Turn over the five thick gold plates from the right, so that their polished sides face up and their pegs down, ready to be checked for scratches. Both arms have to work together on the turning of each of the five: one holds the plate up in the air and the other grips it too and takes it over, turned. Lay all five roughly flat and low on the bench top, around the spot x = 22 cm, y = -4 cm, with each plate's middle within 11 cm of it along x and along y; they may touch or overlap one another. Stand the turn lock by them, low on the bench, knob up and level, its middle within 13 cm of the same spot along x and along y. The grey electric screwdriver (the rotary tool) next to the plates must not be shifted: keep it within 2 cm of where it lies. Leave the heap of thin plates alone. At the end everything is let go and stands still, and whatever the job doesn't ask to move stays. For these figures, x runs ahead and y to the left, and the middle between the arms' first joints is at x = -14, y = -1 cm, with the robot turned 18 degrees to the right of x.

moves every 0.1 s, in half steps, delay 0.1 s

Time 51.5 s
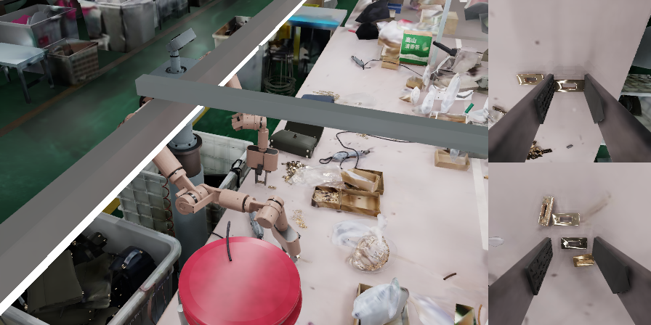C535 R549817545522596516550502414050e464745553 L523818666498600499405499530038e514762730

R503506501 L501504502
R500504500 L501504502
R500504500 L500504500
R503504501 L500504500
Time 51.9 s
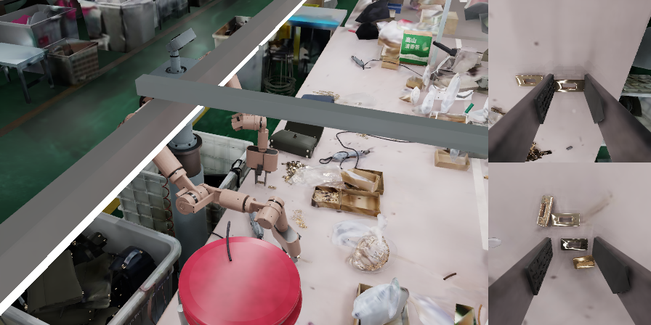C535 R549818546522596516550502414050e464745554 L522819666498600499405499530038e514762731

R503504501 L500504500
R500506500 L501506502
L501504502
Le492504494
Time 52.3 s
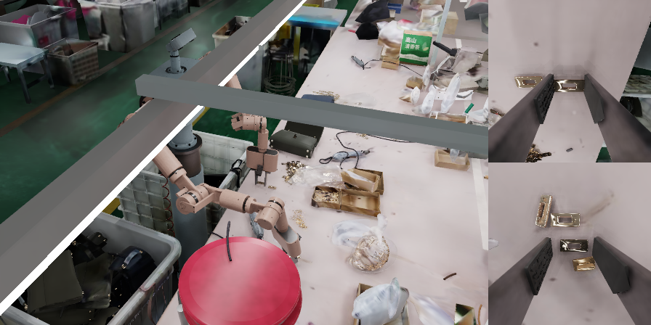C535 R550819546522596515550502414050e464745554 L522820666498600498405499530038e514763731

Le492504494
hold
hold
hold
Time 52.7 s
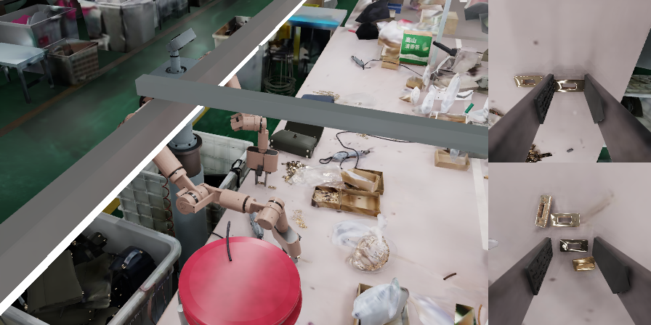C535 R550819546522596515550502414050e464745554 L523820666499600499405499531038e513763731

R502502499497500499500 L500502500502500499500
R502502499 L500504500
R503504501 L500504500
R503506501500502500500 L500506500
R503504501 L500506500
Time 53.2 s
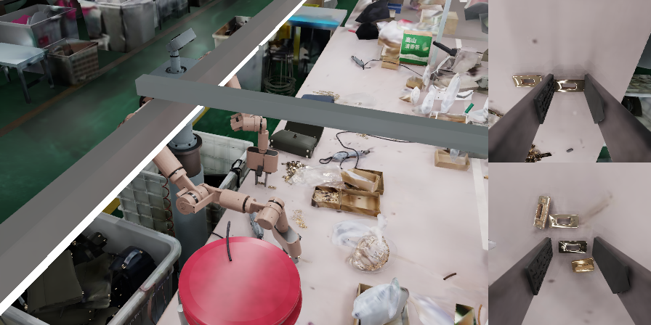C535 R550820546523596515550501414050e464745554 L523821666499600499405499530038e513763730

R502504499 L500506500
R502504499497502499500 L500506500501500497500
R502504499 L501504502
R503504501 L501504502
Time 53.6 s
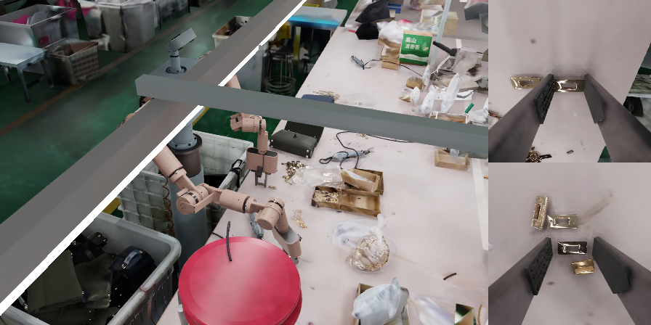C535 R551820545523596514549501413050e464746554 L523822666499600500405500531038e512764731

R504504501 L500506500
R504504499499502498500 L500506500
R502504499
hold
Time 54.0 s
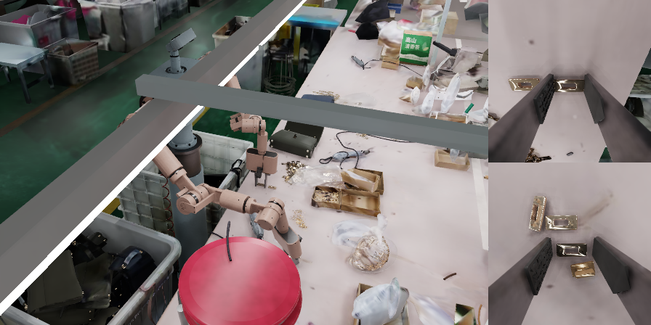C535 R551821545524596514548500412050e464746555 L523822666500600500405500531038e512764731

hold
hold
hold
R500500500498500501481 L500500500500500500514
R500500500498500501481 L500500500500500500512
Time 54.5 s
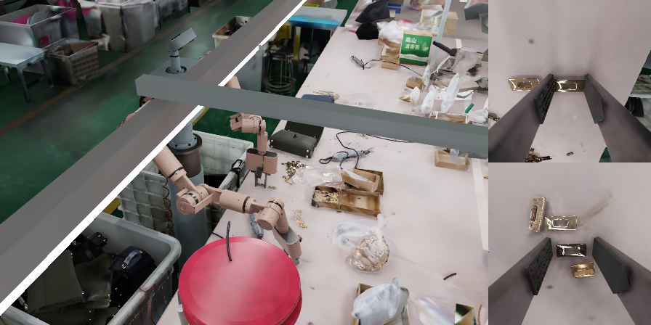C535 R551821545524596513548500412044e464746555 L523822666500600500405500531043e512764731

R500500500500500500493
R500500500500500500494
R502500499500500500494
R500500500500500500494
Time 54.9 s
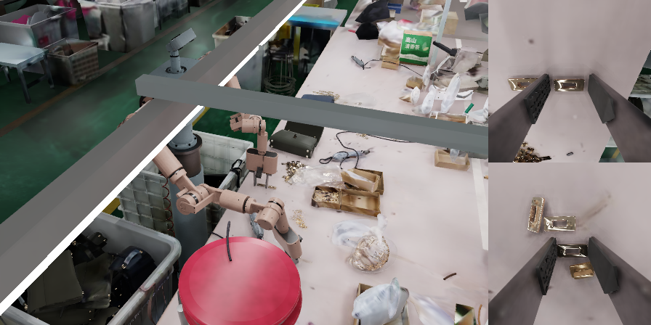C535 R551821545524596513548500412038e464746555 L523822666500600500405500531051e512764731

R498488501500500500504 L500492500
R496478501 L500482500
R494478508 L501480496
R493482515503502501500 L501480491
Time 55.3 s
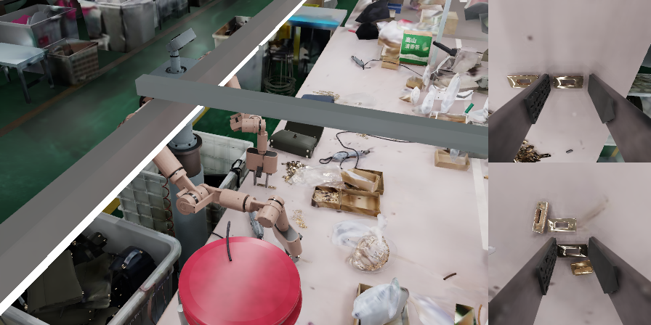C535 R551819546525596513548499412038e464747555 L523821667500600501405499531051e512764730

R492486520509502501500 L502482487496500501500
R493488522511502500500 L503484484492500501500
R491490522513506502500 L502486482488500502500
R492492524518506502500 L501488480487500505500
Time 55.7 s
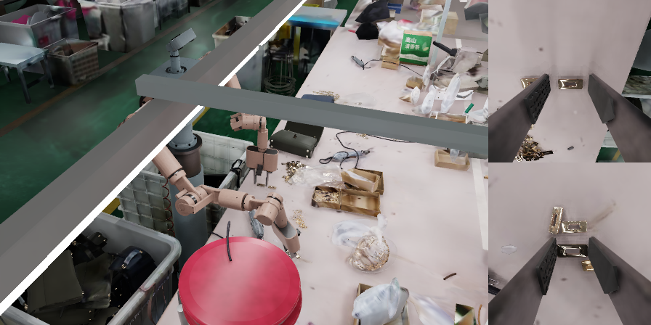C535 R549816550524595518546505412038e463748555 L523818663499600497405500531051e513762730

R492490524518506502500 L502490482485498505500
R492490524518508502500 L502490482482498504500
R492490524520508501500 L502492482482500504500
R492490524520506501500 L501492480483500506500
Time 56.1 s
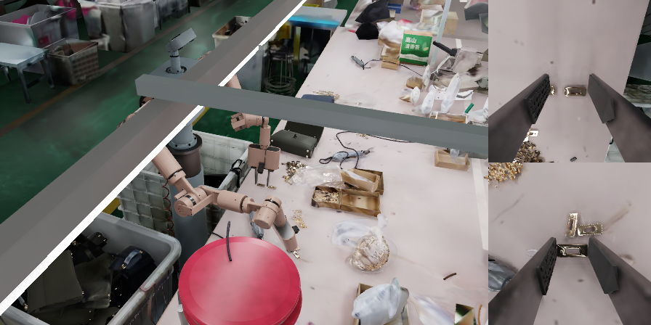C535 R548814556524593529542517411038e463748554 L524815659496599485405501530051e514764733

R492492524520506501500 L501490480483500506500e513504525
R492492524520508503500 L502490482483500506500e514504527
R492490524520508503500 L505490483484498503500
R492490524520506501500 L501490480482498504500
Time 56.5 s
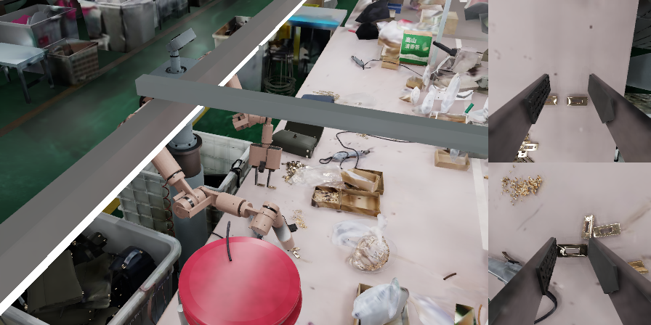C535 R546811561524588541537531412038e462749554 L524813655492596472405500530051e515766738

R492490524518506502500 L500490483483500506500
R492492524518508504500 L502490482483500506500e509506526
R492490526520508501500 L502490482482498504500e510504528
R492490526520508501500 L503492484484500503500
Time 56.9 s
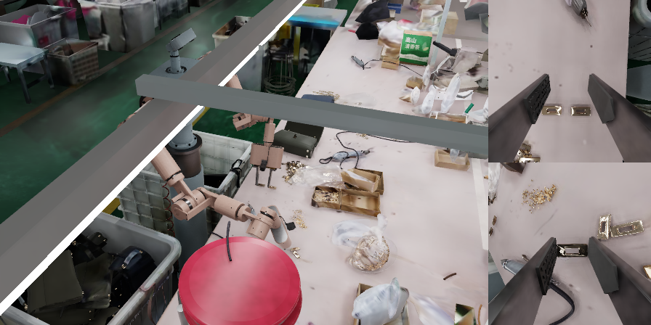C535 R544809566525582552531544416038e462750554 L524810650489591460404501529051e515768742

R492492524520506501500 L502492482483500506500
R492492524520506501500 L504490482483498506500
R492492524518508504500 L502490482483498506500
R492490524518508504500 L500490481483500506500e506506528
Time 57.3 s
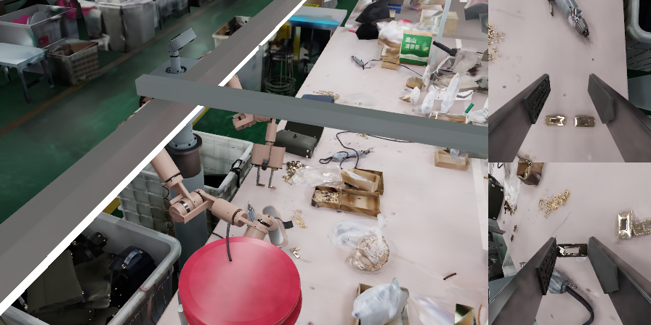C535 R542807571527574562526556421038e460753555 L525808646485585449404501529051e515770747

R492490524520506501500 L502490482483500506500e508504529
R492490524520506501500 L505490485484500503500
R492490526520508501500 L502490482482498504500
R492492526520506501500 L501490480483498506500
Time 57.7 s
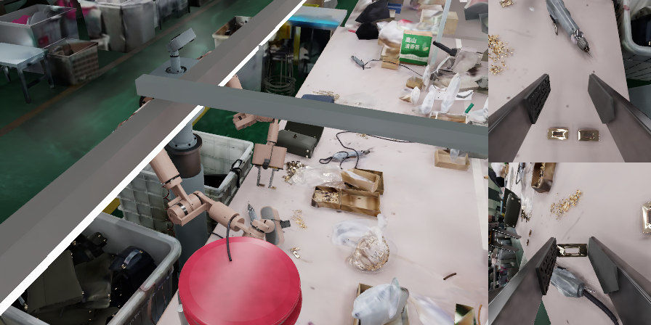C535 R541805576529565570521567429038e458756556 L525806642483577438404501529051e515772752

R490492525520506501500 L502492482483500506500
R492490524520508503500 L502490482483500506500e497508520
R492490526520508503500 L500490483483498506500e497506520
R492490526520506501500 L502492482484498503500
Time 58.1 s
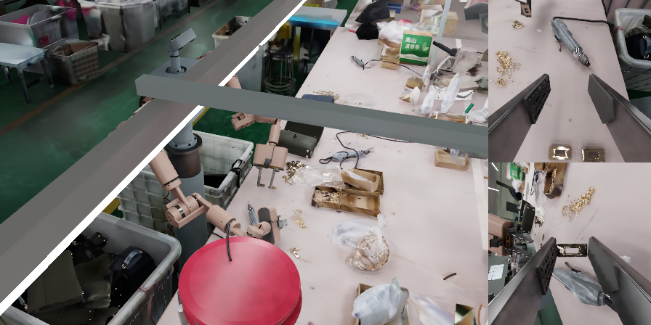C535 R539803581532555577516577439038e456760558 L525803638480567428404501528051e512774755

R492492524518506502500 L502492482485498505500
R492490524518508502500 L502490482483500506500
R492490526520508501500 L502490482483500506500
R492492526520506501500 L502490482483498506500
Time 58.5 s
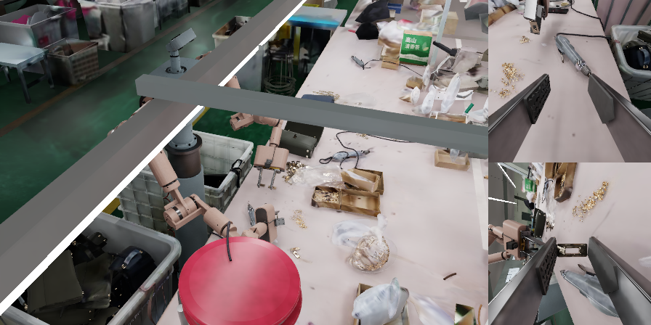C535 R537801586535544582511585449038e454765562 L525801634478557421404502528051e510776757

R492490524520506501500 L502490482483498506500
R492488524520508503500 L500490483483500506500
R492488524520508503500 L502488482483500506500
R492488524520506501500 L501488480483498506500
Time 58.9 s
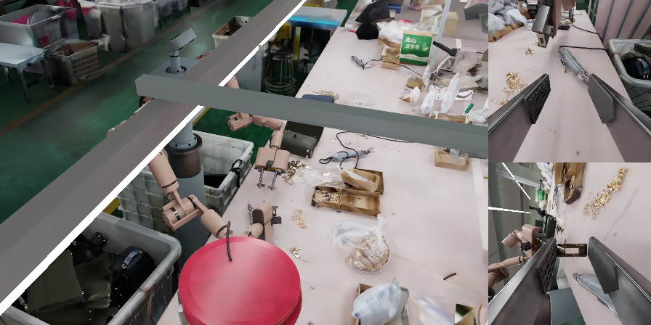C535 R536798592539533586507592462038e451769566 L526799630476546414404502527051e507778758

R494486524520506501500 L501486480481498507500
R494486524520506501500 L501484478477500508500e496502501
R494486524520508501500 L502484476478500510500e497500499
R493484522520508501500 L505484477480498509500
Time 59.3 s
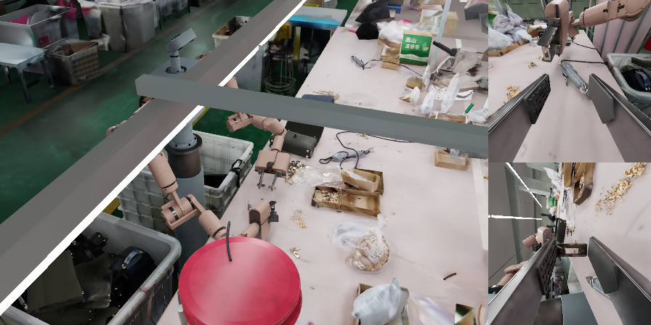C535 R534795596543521588504597475038e449773572 L526795626475531408404502527051e505779757

R493484522520506501500 L503484478479498507500
R493486522518506502500 L500482477477498508500
R494486524518508502500 L503482478478498510500
R494486524518506502500 L503482478478500510500e501494478
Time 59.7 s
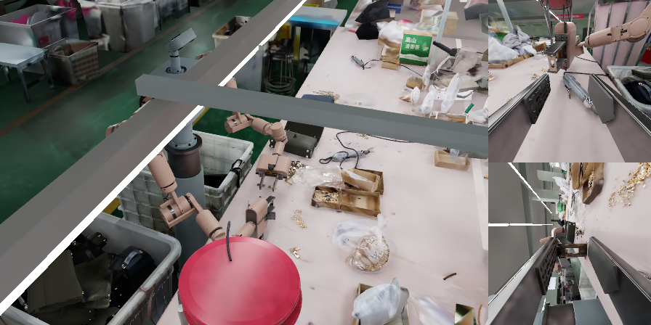C535 R533792600547511588502599487038e447776578 L527793622475517405404502526051e503780755

R493486522513504502500 L502482476482500509500e510490480
R493484522511504500500 L505482477487500507500
R494484524506504500500 L505482477491500503500
R494486524 L502482476494500502500
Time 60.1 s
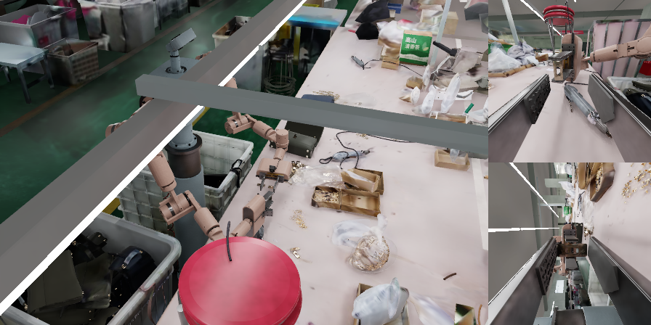C535 R531789605550502586500600498038e444778586 L528789617475502403403500525051e503778749

R493486522 L502482476
R493484522 L502482476e521486494
R496490514 L502490487e520490503
R499498504 L501496497
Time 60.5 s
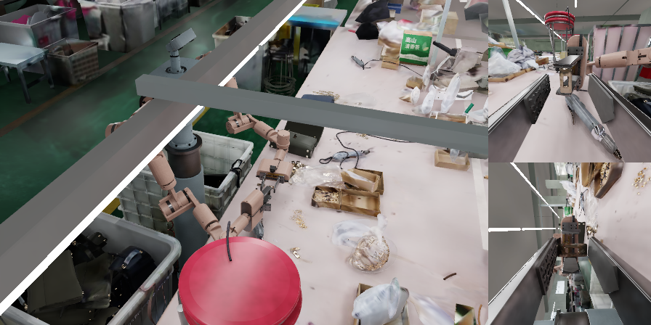C535 R530786610551502586500600498038e443779591 L528785612474500403403500526051e505776746

hold
hold
hold
R501500502 L499500498500500500479
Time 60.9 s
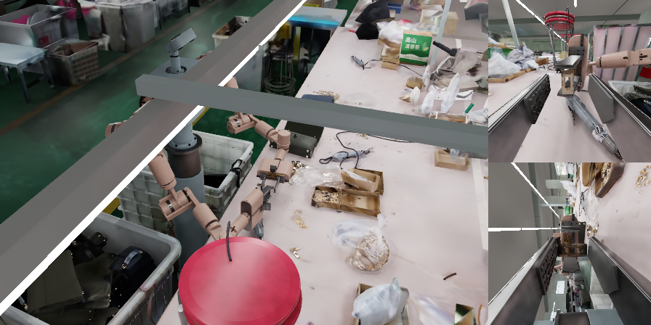C535 R530786610551501586500600498038e443779592 L528785612474500403403500526051e506776746

R499498504 L499502496500500500479
R499498504 L501502496500500500492
R501498504 L501500496
R501498504 L500500494e515494507
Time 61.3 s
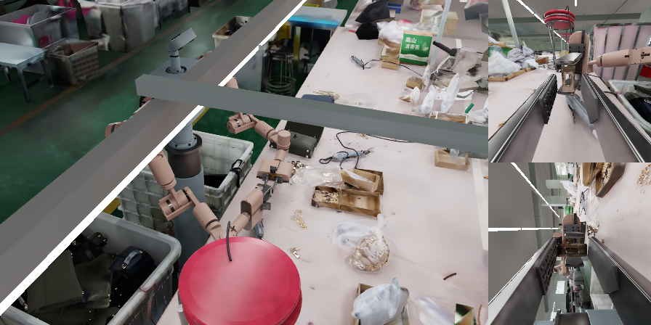C535 R530785611551501586500600498038e443779592 L528786611474500403403500526031e506775746

R499500504 L500500494e518492508
R499500504
Re492504494
Re493504492
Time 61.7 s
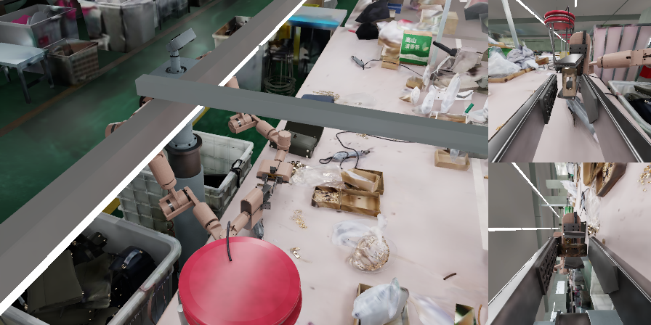C535 R530785612551501586501600499038e443780593 L528786610474500403403500526031e508774746

hold
hold
hold
L500500500500500500480
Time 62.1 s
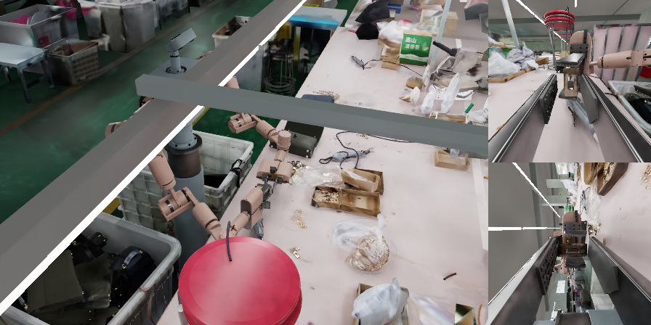C535 R529785612550501586501600499038e442780592 L528786610474500403403500526031e508774746

L500500500500500500480
L500500500500500500492
L500500500500500500494
L500500500500500500495
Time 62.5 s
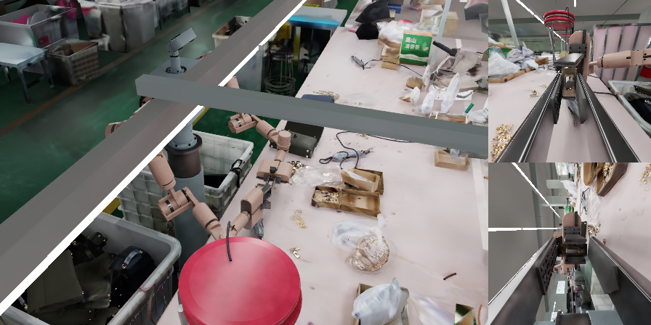C535 R530785612551501586501600499038e442780592 L528786610474500403403500526017e508774746

L500500500500500500495
L500500500500500500504
hold
hold
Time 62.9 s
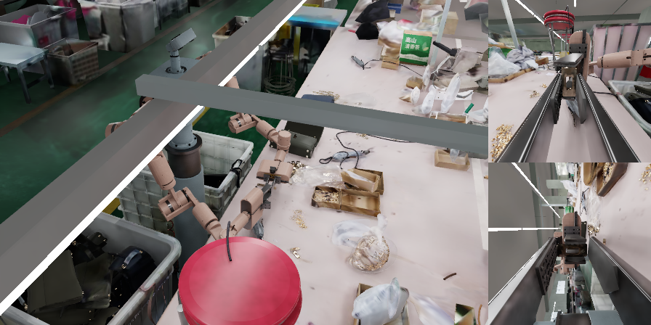C535 R530785612551501586500600499038e442780592 L528786610474500403403500526017e508774746

hold
R500500500502500499514
R500500500502500499512
hold
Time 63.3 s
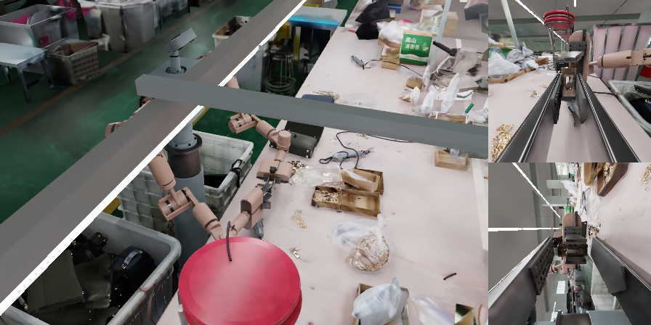C535 R530785612551500586501600499048e442780592 L528786610474500403403500526017e508774746

hold
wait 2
R499500490 L501502510
R499502479 L502504523
R504506475497502503500 L499508528504500501500
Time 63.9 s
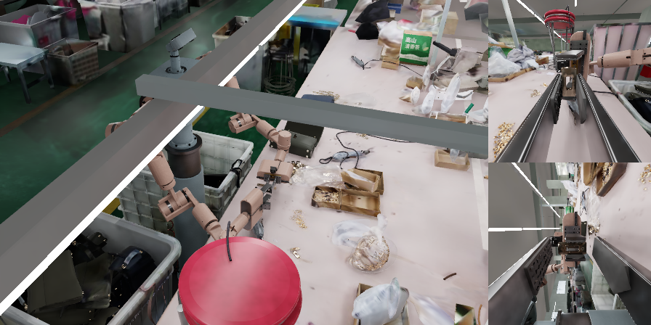C535 R529785611551500586500600499050e442780592 L528786611474500403403500526017e509774748

R508508476494504506500 L495512527508500499500
R509512478490508508500 L492514526511500494500
R512512479489510510500 L492516526514500493500
R512514479487510511500 L492516526519500493500e537486550
